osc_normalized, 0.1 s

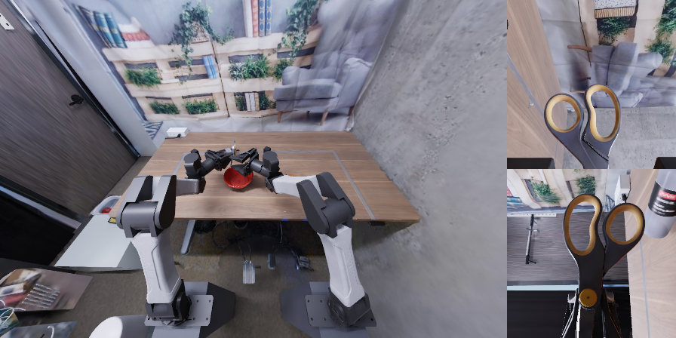R 497 113 177, 57 82 -1, -1 -1 -100, 55. L 544 124 176, 81 -59 0, 1 0 100, 20. Camera 19 8 642, 68 1 -73, 0 -100 -2

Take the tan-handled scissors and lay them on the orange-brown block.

[0.003, 0.004, 0.002, 0.000, 0.000, 0.000, -0.49, 0.000, 0.000, 0.000, 0.000, 0.000, 0.000, 1.00]
